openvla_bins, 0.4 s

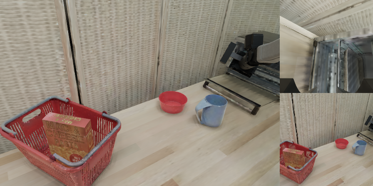R 508 -107 951, 22 0 98, 47 -88 -10, 38. Camera 497, 1 -86 -51

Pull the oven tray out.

152 132 123 127 137 133 136
